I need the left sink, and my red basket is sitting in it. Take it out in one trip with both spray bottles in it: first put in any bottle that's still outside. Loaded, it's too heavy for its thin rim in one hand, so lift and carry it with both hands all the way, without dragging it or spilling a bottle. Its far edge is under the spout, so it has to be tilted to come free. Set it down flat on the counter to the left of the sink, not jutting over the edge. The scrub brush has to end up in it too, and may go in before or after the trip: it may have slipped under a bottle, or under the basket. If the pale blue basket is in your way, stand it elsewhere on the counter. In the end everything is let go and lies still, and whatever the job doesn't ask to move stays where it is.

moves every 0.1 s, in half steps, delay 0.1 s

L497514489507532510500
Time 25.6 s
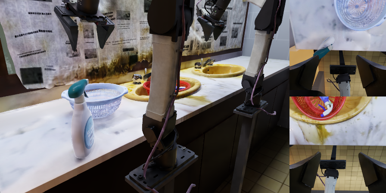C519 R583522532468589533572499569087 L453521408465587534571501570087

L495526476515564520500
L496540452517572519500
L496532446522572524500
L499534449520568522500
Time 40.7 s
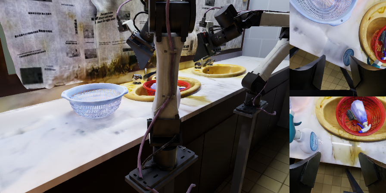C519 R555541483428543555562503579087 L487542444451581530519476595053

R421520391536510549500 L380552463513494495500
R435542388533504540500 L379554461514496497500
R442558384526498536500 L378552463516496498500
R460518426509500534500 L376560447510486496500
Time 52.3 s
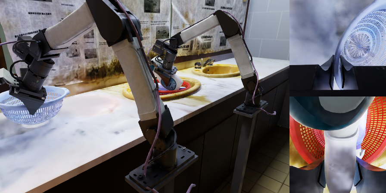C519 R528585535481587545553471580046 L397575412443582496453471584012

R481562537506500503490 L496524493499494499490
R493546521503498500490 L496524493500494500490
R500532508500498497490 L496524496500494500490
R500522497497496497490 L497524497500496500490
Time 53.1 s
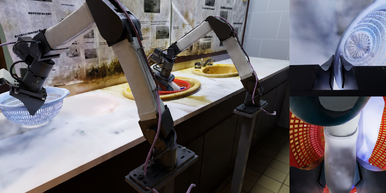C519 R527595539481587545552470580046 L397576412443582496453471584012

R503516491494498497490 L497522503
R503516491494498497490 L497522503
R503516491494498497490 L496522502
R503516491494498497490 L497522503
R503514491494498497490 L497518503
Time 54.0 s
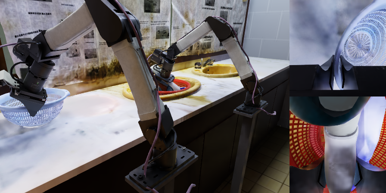C519 R527596539481588544552471580046 L397577412444582496453472584012

R504510493 L494512503
R504508493 L494514503
R504508493 L497512503
R504508493 L499512501
R504508493 L499512501
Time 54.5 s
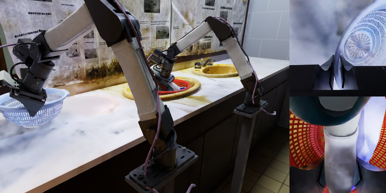C519 R527596539481588544552471580046 L397577412443582496453471584012

R504508493 L499510501
R504508493 L499510501
R504508493 L499510501
R504508493 L499510501
R504508493 L499510501
R504508493 L500510500
R504508493 L501510499
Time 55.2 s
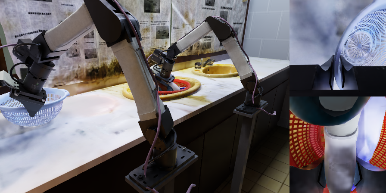C519 R527596539481588544552471580046 L396577412443582497453471583012

R504506493 L503508497
R504506493 L503508497
R504506493 L503508497
R504506493 L503508497
R504506493497500497525 L504508496499498499533
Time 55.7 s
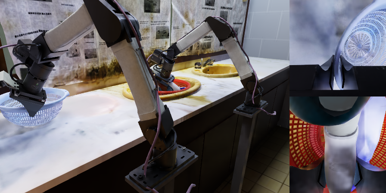C519 R527596539481588544552471580046 L396577413442582497454470583012

R504506493497500497525 L504506496499498499533
R503506494497500497523 L504506496499498499527
R497494506 L504506496
R499492510507502501500 L504506496
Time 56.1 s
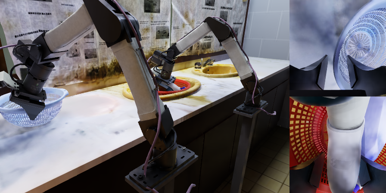C519 R528598537482590540551474582069 L396578413442582497454470583044

R497492511507502501500 L504506496
R499492510507502501500 L504504496
R497492511507502501500 L504504496
R499492510507502501500 L504504496
R499492510507502501500 L504504496
R499492510507502501500 L504504496
R497492511507502501500 L504504496
R499492510507502501500 L504504496
R499492510507502501500 L504504496
R499492510507502501500 L504504496
R499492510507502501500 L504504496
R499492510507502501500 L504504496
R499492510507502501500 L504504496
R497492509506502500500 L504504496
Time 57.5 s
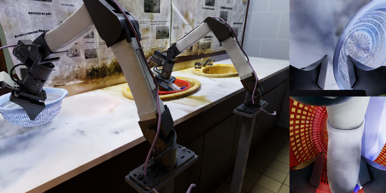C519 R528598537482590540552474582069 L396578413443582497453470583044

R497492509 L504504496
R497492509 L504502496
R497492509 L503502497
R497492509
R496492507
R493492507
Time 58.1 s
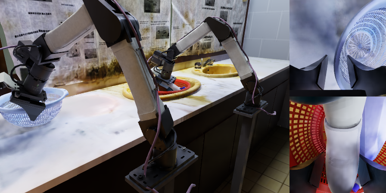C519 R528598537483590540552473581069 L397578412443582497453470583044

R493494507
R493494507
R508456491504502501500 L524450487497500497500
R524420475504504498500 L545400476497500494500
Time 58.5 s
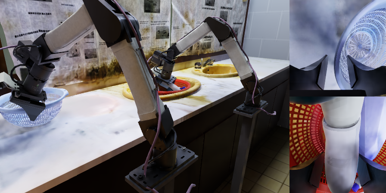C519 R529598537484590541552473581069 L397579412443582496453471583044

R526394458503502500500 L551362496500504506500
R520374447500498506500 L540322522509510525500
R498358465495496523500 L557354568513520532500
R484352488488496538500 L583408607513530529500
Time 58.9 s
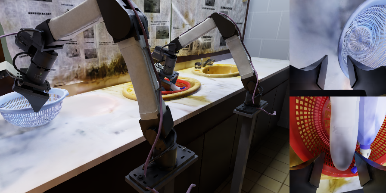C519 R533587529487591538550473582069 L404563412441580498455470584044

R502388547481504548484 L607464631509538520500
R522418601477514553484 L607490634509540517500
R548454640476522554482 L596480631512538522500
R551480646477520553492 L588462631518536528500
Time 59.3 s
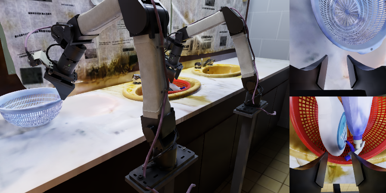C519 R541578540477593528563492577051 L424566432441580510476470592044

R542486635483514558493 L585452637520536531500
R535492628487510560500 L586454641522536529500
R548498638495514554500 L586470641519536526500
R561498650500518547500 L589484641517536522500
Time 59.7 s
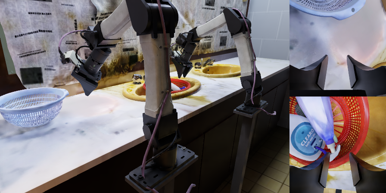C519 R555581560462590521575516564045 L442567452439574527500466594044

R533484612509510537500 L588482645519538524500
R497466578516500529500 L588486651519538524500
R466450547522490524500 L591482654520540525500
R455448535522486521500 L592472658522542526500
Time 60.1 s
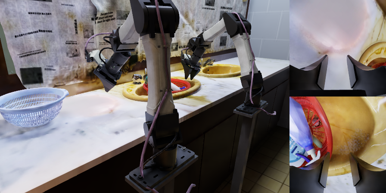C519 R565585570458588521580525555045 L459571472441569541522464591044

R461450538522490518500 L590464664526542528500
R467454537522490518500 L591458665529542528500
R470456537520492517500 L594466662529542528500
R470456537522492515500 L597472659527544526500
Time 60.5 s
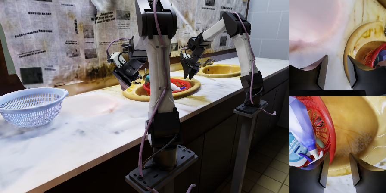C519 R563584570457588520579526556045 L475575493446562557544463582044

R471456539522492515500 L602476659526546525500
R471456539522492515500 L604478658526546525500
R474464530517492514500 L603486649526542519500
R478474520512492514500 L603498641524536515500
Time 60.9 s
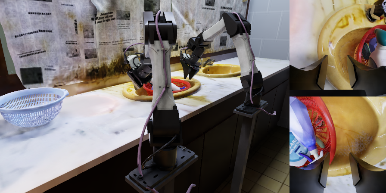C519 R563584570457588520579526556045 L492582515455554571564465568044

R476474522513492512500 L573486600521526509500
R476474522513492512500 L545472566520518505500
R476474522513492512500 L521454539518512504500
R476474522513492512500 L514442538520510502500
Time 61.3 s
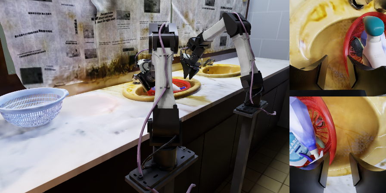C519 R563584570456588520579527556045 L499586521458553574569466564044

R476474522513492512500 L513446535518510501500
R476474522513492512500 L512446534517510502500
R476474522513492512500 L512448534517510502500
R479474522513494512500 L512448534517510502500
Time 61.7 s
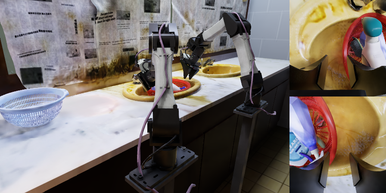C519 R563584570455587520578528557045 L499586521458552574570466563044

R482476522513496510500 L513448535518510501500
R488480519510498507500 L513448535518508501500
R492482514509498505500 L512448534517508500500
R493482513507498504500 L512448534517508500500
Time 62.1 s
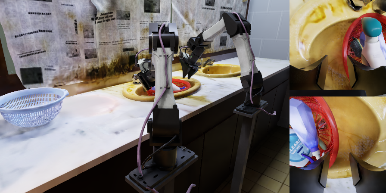C519 R561583571452585521576528558045 L499586521458552574570466563044

R493482513507500504500 L512448534517508500500
R496482513507500504500 L513450532516508501500
R496484513507500504500 L513452532516508501500
R495484511507500504500 L512452531516508501500
R496484513507500504500 L512452531516508501500
R496484513507500504500 L512452531516508501500
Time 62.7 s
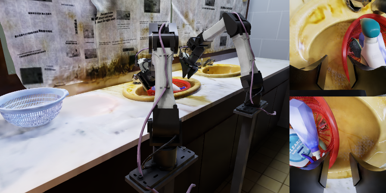C519 R561583571452585521576528559045 L499585522458552575570466563044

R496484513506500503500 L512452531516508501500
R496484510506500503500 L512454531516508501500
R497484511506500503500 L512454531516508501500
R497484511506500503500 L512458528514508500500
R497484511506500503500 L512464522513508501500
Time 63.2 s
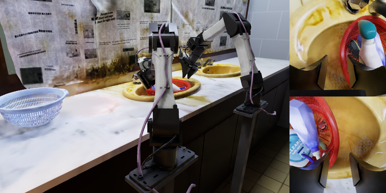C519 R561583571452585521576529559045 L499584523458550576570465562044

R497484511506500503500 L512466522511508500500
R497484511506500503500 L512464522511508500500
R496484510506500503500 L510466521511506500500
R497486509506500503500 L510466521511506500500
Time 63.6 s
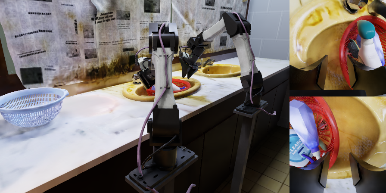C519 R561583571451585522575528559045 L499584523459550576570464562044

R499490507 L510466521511506500500
R500490506 L510466521511506500500
R499490504 L510466521511506500500
R499492504 L510466521511506500500
R500492506 L509468520510506501500
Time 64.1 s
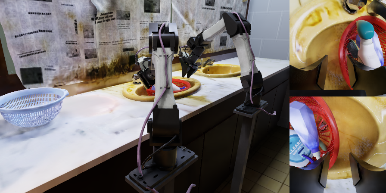C519 R561583572451584522575528560045 L499582524460549577571463561044

R499490504 L506476514507504501500
R499492504 L504486507
R499492504 L503492503
R499492504 L501494501
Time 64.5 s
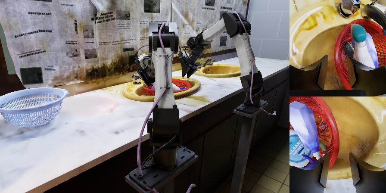C519 R560582572451584522575528560045 L500580525460547579571462559044

R499492504 L501494501
R499492504 L501494501
R500492503 L501494501
R500492503 L501494501
R501492501 L500496500
R501492501 L500496500
